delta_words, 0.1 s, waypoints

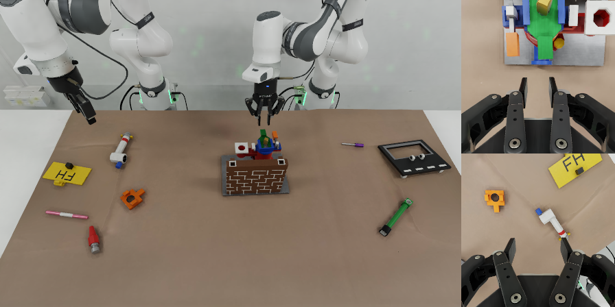R -423 580 577, -1 100 0, -72 -1 70, 66. L 123 709 680, 3 95 -32, -100 1 -6, 31. Camera 876, 1 80 60, 100 -1 0

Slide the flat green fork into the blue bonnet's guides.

R away 1 tipaway 0 L left 7 down 1 tipaway 1 tipleft 1 close 31
